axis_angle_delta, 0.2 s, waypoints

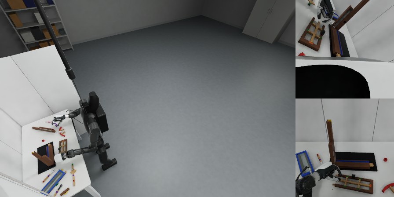R 404 -262 165, 54 80 -26, 66 -21 72, 43, tips -61 120 175, -55 187 167, -41 122 106, -58 127 97, -85 124 93. L 435 83 45, -10 -67 -73, 99 -17 2, 16, tips -6 133 183, -6 170 179, 5 124 115, 24 130 113, 45 130 116. Camera -29 1224 1692, -37 -59 -72, -84 53 0

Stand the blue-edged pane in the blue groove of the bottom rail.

right position: 0.0 0.0 0.0; rotation: 0.83 0.08 -0.55 0.1; gripper: 5.0; thumb: 0.0 0.0 0.0; index: 0.0 -0.1 0.0
left position: 0.0 -0.1 0.2; rotation: -0.29 -0.61 -0.74 0.3; gripper: 2.3; index: 0.0 0.0 0.0
